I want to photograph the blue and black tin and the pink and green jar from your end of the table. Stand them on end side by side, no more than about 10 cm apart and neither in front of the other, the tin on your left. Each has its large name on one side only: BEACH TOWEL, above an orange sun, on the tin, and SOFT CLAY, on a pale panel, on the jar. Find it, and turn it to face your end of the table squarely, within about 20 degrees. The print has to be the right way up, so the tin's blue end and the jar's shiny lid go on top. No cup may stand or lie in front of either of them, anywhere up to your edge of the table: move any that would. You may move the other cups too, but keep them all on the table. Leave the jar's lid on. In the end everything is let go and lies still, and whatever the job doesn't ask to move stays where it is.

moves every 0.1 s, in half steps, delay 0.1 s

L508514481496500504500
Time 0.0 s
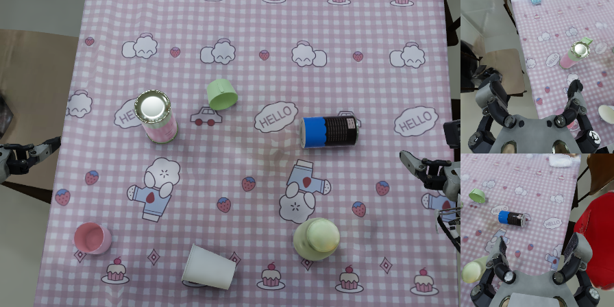C574 R586679304484557581597497522121e605657176 L413677309525557578596497472120e412670188

L514530462491498511500
L523542449487498509495
L529544445486498503495
L525542447486498501500
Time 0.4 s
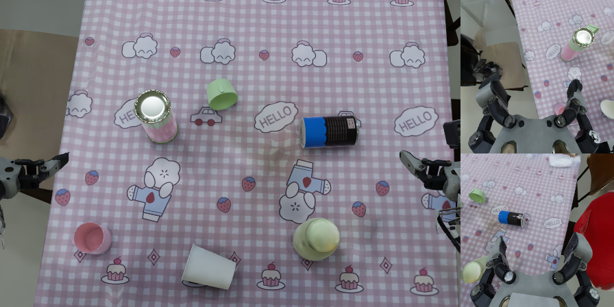C574 R586679304484557581597497522121e605657176 L416682302521563575596500473118e414670182

L523542447484498504500
L523544445484496504500
L525540447486498503500
L525542447486498503495
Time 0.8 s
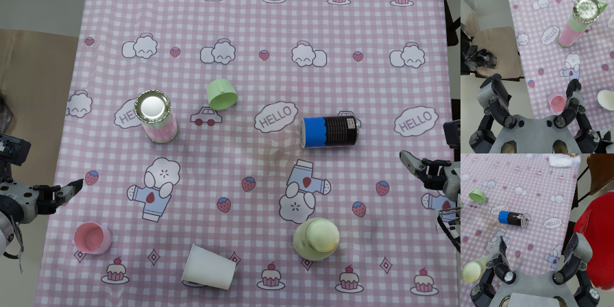C574 R586679304484557581597497522121e605657176 L420691292517571568597500475116e417669174

L525544445484498504495
L525542447484498502500e500486462
L525540447486498501500e498486462
L523540445486498503500
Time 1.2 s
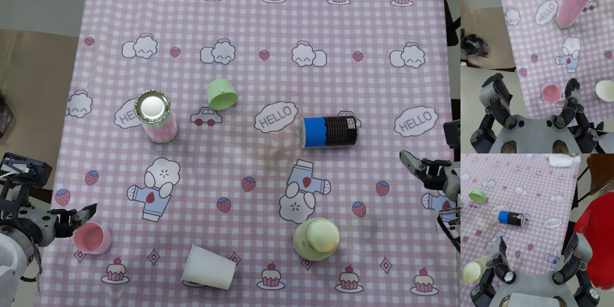C574 R586679304484557581597497522121e605657176 L425699282514578561597500477112e419667167

L523538449486498501500
L517524470492498501500
L514518477494498501494
L514518475494498501494
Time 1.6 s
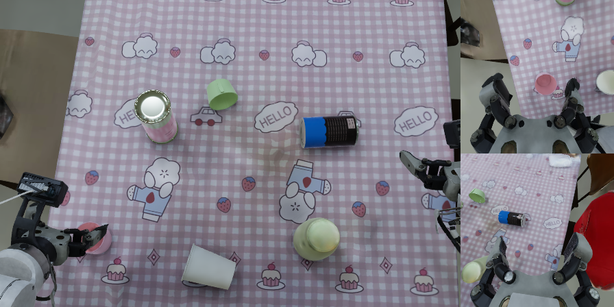C574 R586679304484557581597497522121e605657176 L428706274512583555598500478111e420665161

L512518475492500501500e493492487
L510516479494500501500e489492489
L506512483
L507510487496500500500
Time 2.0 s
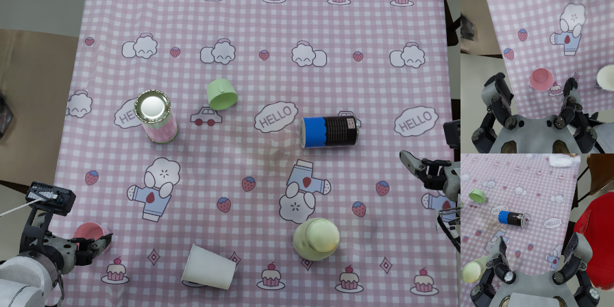C574 R586679304484557581597497522121e605657176 L430709269511585552598500479106e420664159

L505508489
L505508489496498500500
L505510487
L507508489
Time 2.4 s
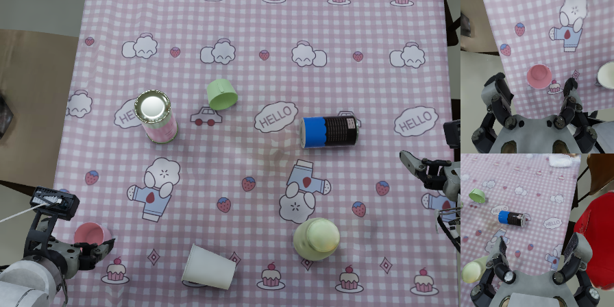C574 R586679304484557581597497522121e605657176 L431711267511586550598500479106e420663158

L503504494
Le492498501
Le492500503
hold
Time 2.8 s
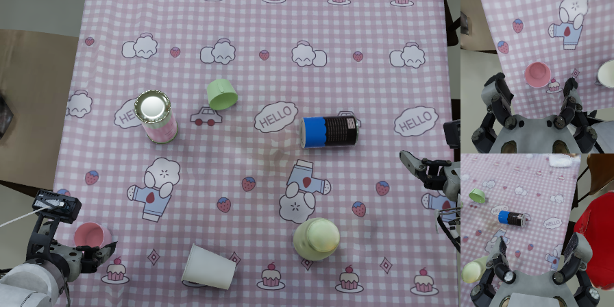C574 R586679304484557581597497522121e605657176 L431712266510587549598500479106e420663157

hold
hold
L504522504498500500500
L507544507
L505554510
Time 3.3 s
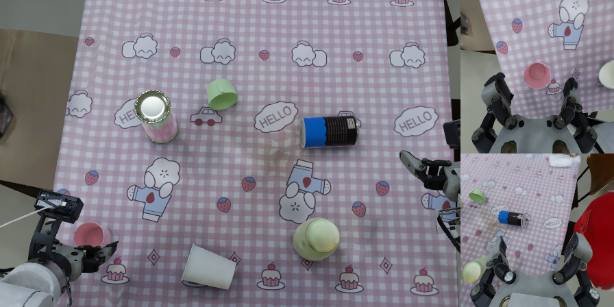C574 R586679304484557581597497522121e605657176 L432715267510587549598500479106e420663157

L503550510
L503536506
L502524504
L500512502500500500494
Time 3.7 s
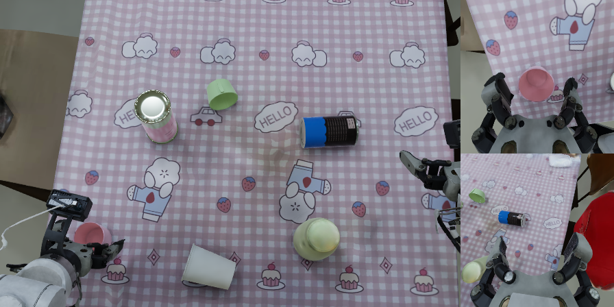C574 R586679304484557581597497522121e605657176 L432722268510587548598500479106e420664159

L500504502500500502494
L500502500500500502488
L500500500500500500488
L498500500500500500488
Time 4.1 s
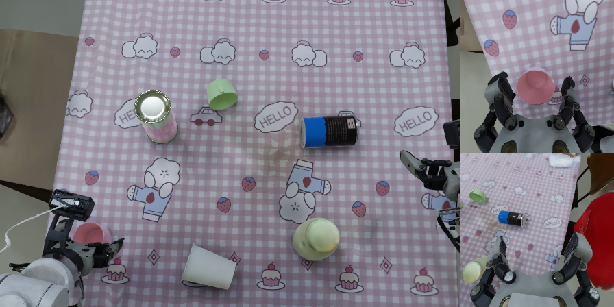C574 R586679304484557581597497522121e605657176 L433723268510587549598500479095e420664159

L498500500498500500488
L498500500498500500488
L498500502500500500488
L500502500500500500488
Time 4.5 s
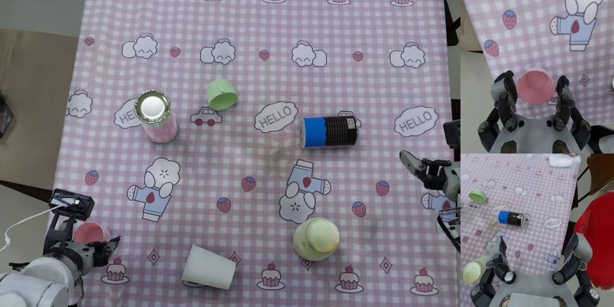C574 R586679304484557581597497522121e605657176 L433723268510587548598500479078e420664159

L500502498500500500488
L500500498500500500488
L500500500500500500488
L500500500500500500488
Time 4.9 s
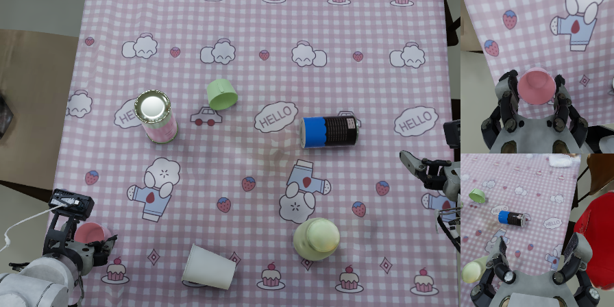C574 R586679304484557581597497522121e605657176 L432723268510587548598500479066e420664159

L500500500500500500494
L500500500500500500494
L500490500500500500494
L500480500500500500504
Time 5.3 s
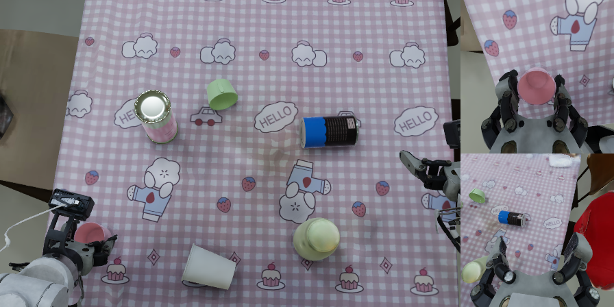C574 R586679304484557581597497522121e605657176 L432723268510587548598500479066e420664159

L500462502
L500452502
L500468502
L500488504
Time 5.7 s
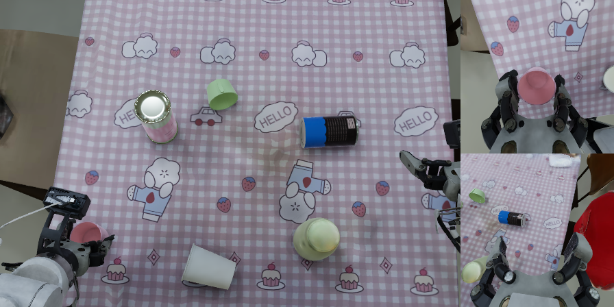C574 R586679304484557581597497522121e605657176 L433717268510587548598500479066e420664159

hold
hold
L498486520
L496476539
L494478563
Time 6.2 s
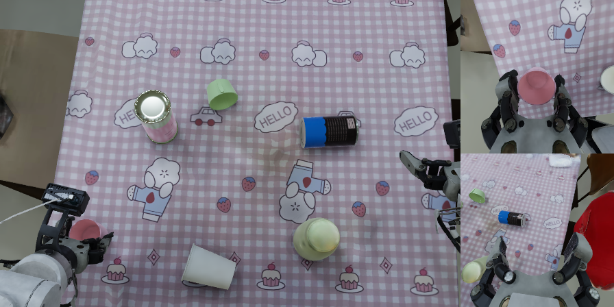C574 R586679304484557581597497522121e605657176 L433715270510587548598500479066e420666162

L495490573
L495494575
L497496575
L496498577e482510578
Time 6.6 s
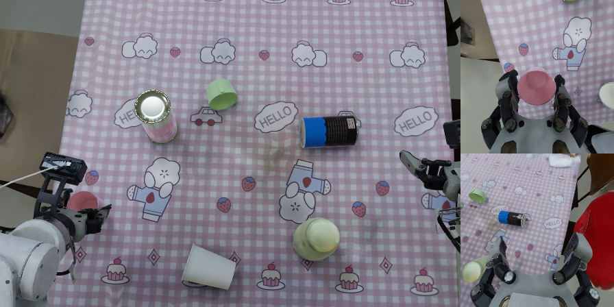C574 R586679304484557581597497522121e605657176 L431713283510587548598500479066e419670176

L497498575e479506576
L495498575
L497498575
L497498575
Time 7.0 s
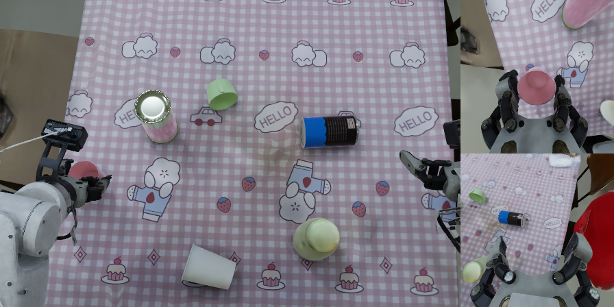C574 R586679304484557581597497522121e605657176 L430713298510587548598500480066e417671190

L497500573
L497500575
L497498575e489484569
L497498575e489482569
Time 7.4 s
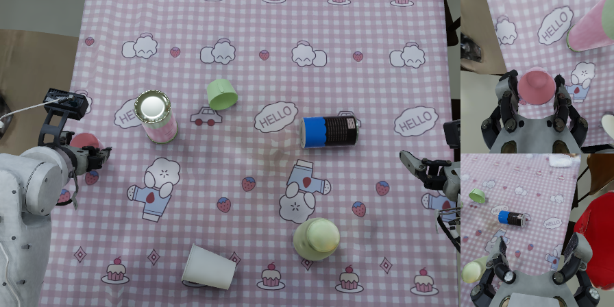C574 R586679304484557581597497522121e605657176 L429713312510587548598500479066e417670205

L493500575
L497500575
L497502575
L499504572
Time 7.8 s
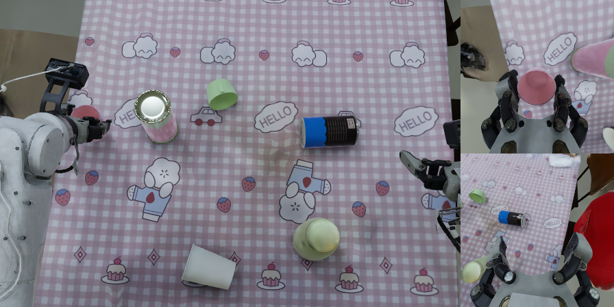C574 R586679304484557581597497522121e605657176 L428714327510587548598500480066e417666218

L499504566
L500500544
L501510530
L501522526
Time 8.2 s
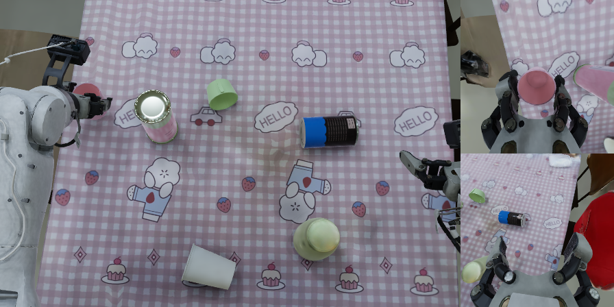C574 R586679304484557581597497522121e605657176 L427715338510587549598500480066e419661229

L502524522
L502514516
L503512508
L502514502
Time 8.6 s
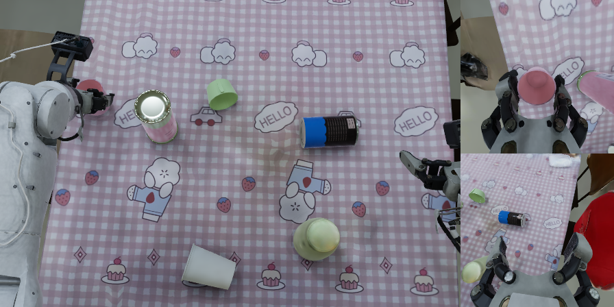C574 R586679304484557581597497522121e605657176 L427718341510587548598500480066e420659232

L504516500
L502516500
L502510500
L502508500
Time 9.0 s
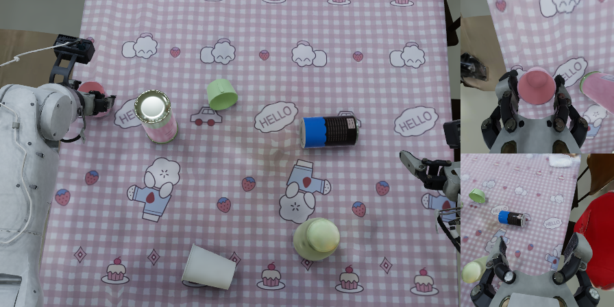C574 R586679304484557581597497522121e605657176 L427721341510587548598500480066e420659233

L504510502
L504510502
L502504502
L502500502
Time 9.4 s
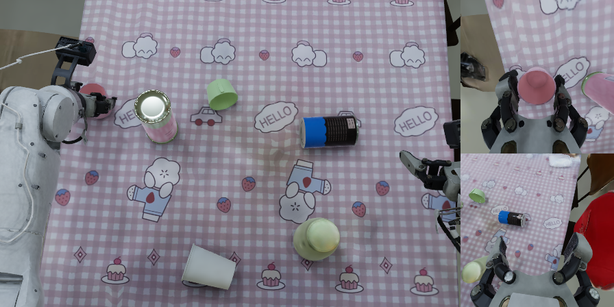C574 R586679304484557581597497522121e605657176 L427723341510587548598500480066e420659233

hold
hold
R500500500498500504500 L502500500502500500521
R500500500499500508500 L502500500502500500521
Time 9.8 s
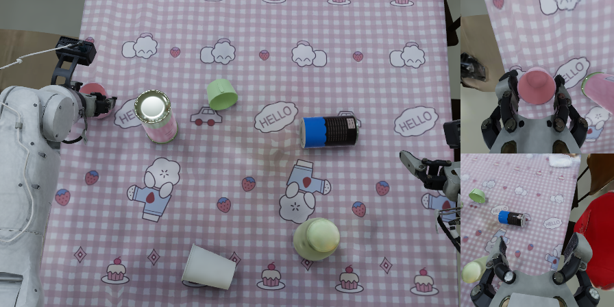C574 R585679304483557581597497522121e605657176 L427723342510587548598500480069e420659233

R494504505494494503500 L500494498500500500515
R487512507488486499500 L500486498
R477516510481478494500 L500476496
R475520515477474492500 L497470494
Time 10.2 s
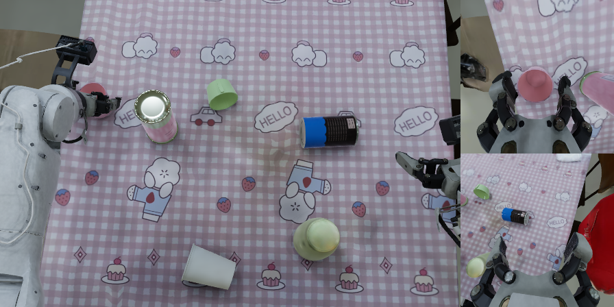C574 R583681304477562575596500529121e607656180 L428721341510587548598500479086e420659232

R474518517479472490500 L495464492
R476518517479472490500 L495460488
R472518517479472490500 L492460485
R474518519481474488500 L492462483
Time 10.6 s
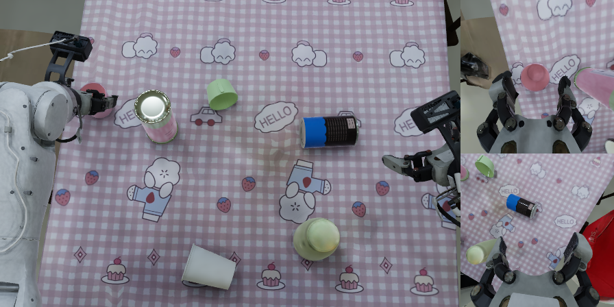C574 R578687306468575558588500548121e610652193 L428714339510587548598500479086e419660230

R472516519480474486495 L494464480
R468518517480472486495 L494466479
R468514519482472486500 L493468475
R468516519482472486500e487474576 L491468473
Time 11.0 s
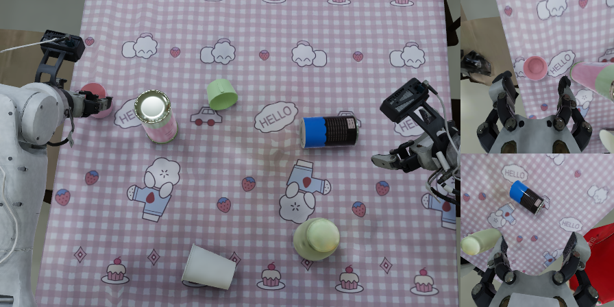C574 R572691309468586540577499564116e608651208 L427707335510587548598500479086e417662227

R466516519482472486500e487466574 L491470473
R474518517484472481500 L491470473
R472518517486472481500 L493470471e472504477
R468520517486472481500 L493470469e467500475
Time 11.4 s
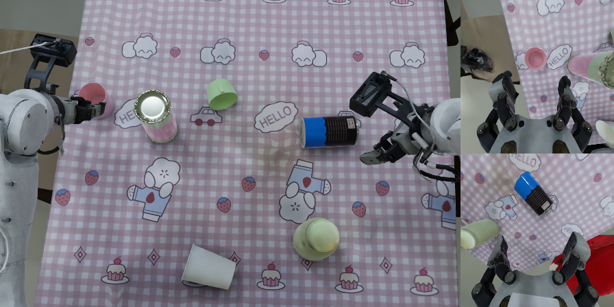C574 R567696311472593522562500579116e603646222 L426701330510587548598500479086e415664223

R468520517486472479500e468466565 L491472469
R468518517488472479500e470460563 L495474468
R476518517490472477495 L493472469
R471518515490472477495 L493472469e462494478
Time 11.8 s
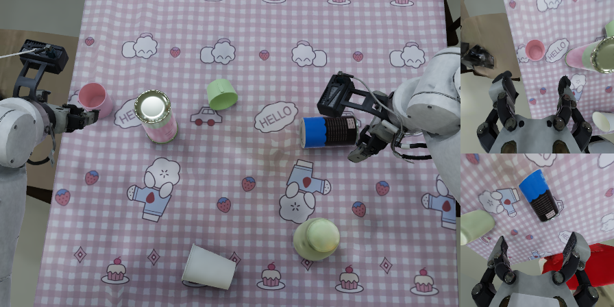C574 R560701315485599507542500591115e595641236 L425695323510587548598500479086e409664218

R469520515490472477500e455462555 L493472469e451488477
R472518517492472477500 L491474467
R474518517493472475500 L495474466
R471520515495472474500 L493474469e458484478
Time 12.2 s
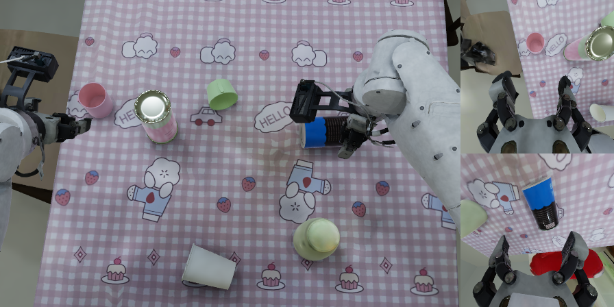C574 R555705317499600500526500597112e586636245 L424690317510587548598500479086e403662214

R473518513496474476500 L493474471e448478481
R477516510496478480500e455476529 L491480475
R483512510498484484500e464474524 L498484478
R495504509499490490500 L499490488e463478492
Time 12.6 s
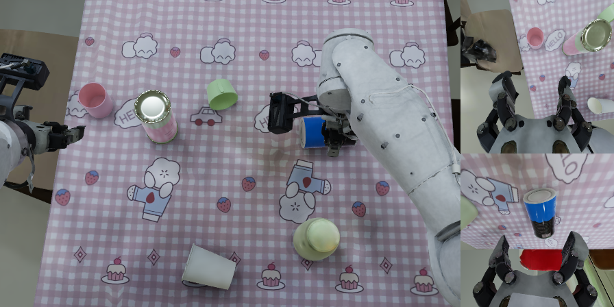C574 R550709319514599499509500600112e576633251 L423686312510587549598500479086e396660211

R495502507499492492500 L497490490e453468495
R495504507501492492500 L493492489
R488506505501490492500e481480512 L499490488
R488508503499490492500e479474514 L499492488e465474493
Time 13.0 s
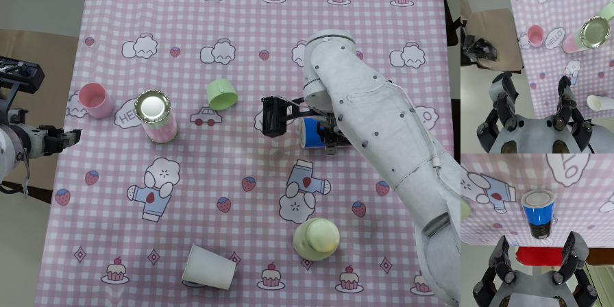C574 R549710320520598500502500600112e571631253 L422684310510587549598500479086e390655210

R495504507501490488500 L497490488e457464494
R495504507501492492500 L493492489
R494502503500494496500 L501494494
Re494490505 Le490490499
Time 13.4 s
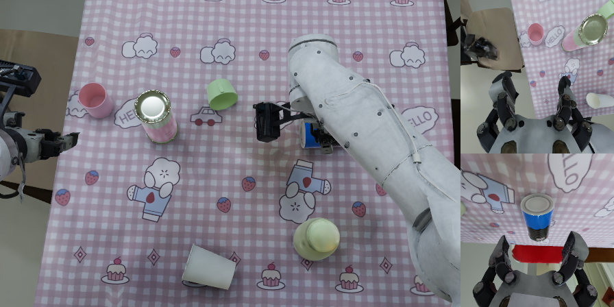C574 R547711321526597502496499600112e568628254 L421682308510587549598500479086e385651209

Re496488504 Le490492499
R502498502
hold
hold
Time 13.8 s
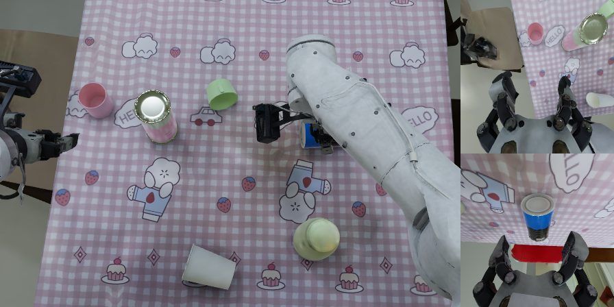C574 R547712321526596501495500600112e567627255 L421682308510587548598500480086e384650209

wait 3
R504514502
R506528501
R510554497
R510568495
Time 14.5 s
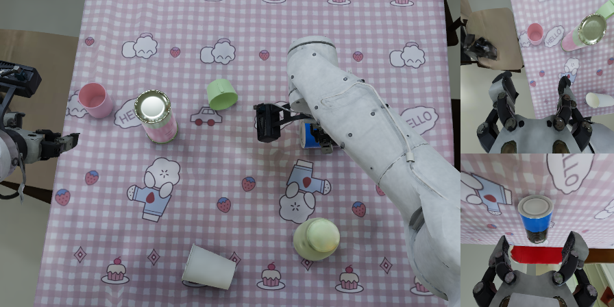C574 R548715322526597502495499600112e565628255 L422682308510587549598500480086e384650209

R509550493e474510499
R507534493e478502502
R510526501
R506520501
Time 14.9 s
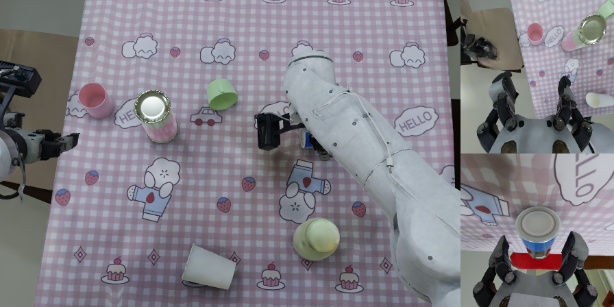C574 R549725322526597502496499600112e560631254 L422682308510587549598500480086e384650209

R504518496
R502510498498500500460
R502506498498500500460
R500504498500500500460
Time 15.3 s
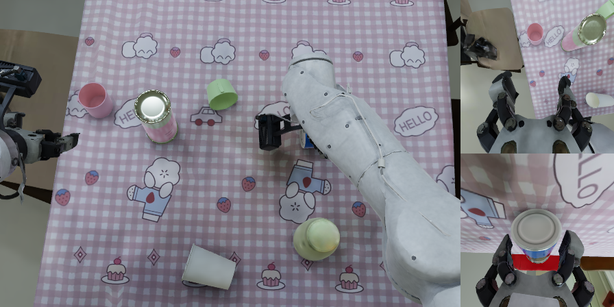C574 R549726322526597501496500600090e558632254 L422682308510587549598500480086e384650209

R502504496500498500460
R502504496500498500460
R502504496498500500460
R502504498498500500460
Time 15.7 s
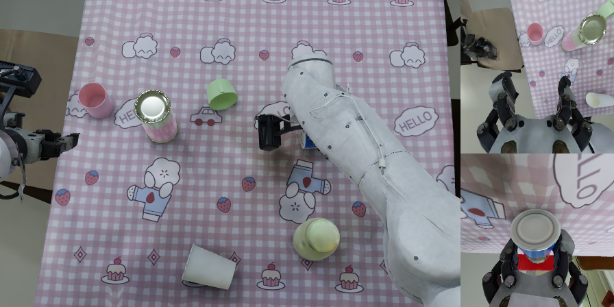C574 R549726322526597502495499600071e559632254 L422682308510587549598500480086e384650209

R502494498
R500482496
R500464500
R501450506
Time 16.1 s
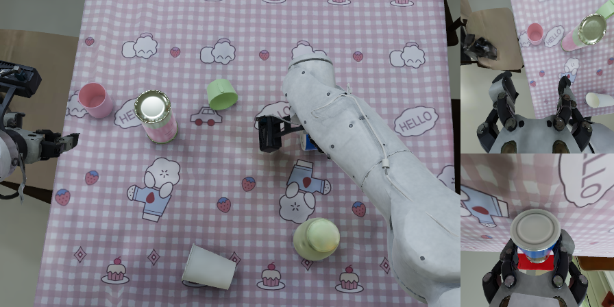C574 R549725321526597500495501600071e560631254 L422682308510587549598500480086e384650209

R501466506
R499486506e503480506
R500496502e496486504
R505492506
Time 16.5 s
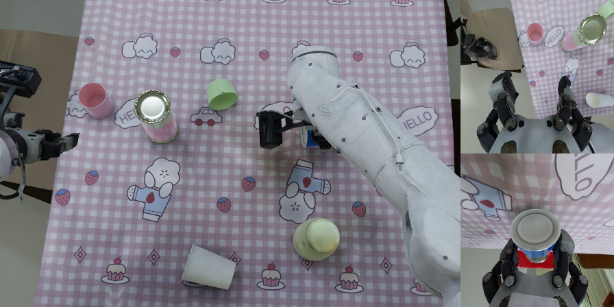C574 R549720321525597500495501600071e564628255 L422682308510587549598500480086e384650209

R501494506
R502496504
hold
hold
